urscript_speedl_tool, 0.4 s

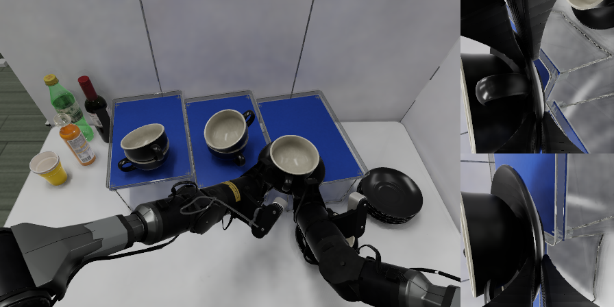R 144 544 311, -10 47 88, 7 88 -46, 4. L 82 540 338, 64 53 56, -41 85 -32, 5. Camera 732, 0 79 61, 100 0 0

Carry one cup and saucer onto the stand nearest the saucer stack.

speedl(in_tool([0.078, -0.020, 0.061, -0.06, -0.03, -0.01]), a=5) # right
rq_move(255) # right
speedl(in_tool([-0.009, -0.042, 0.089, -0.02, -0.03, -0.02]), a=5) # left
rq_move(255) # left
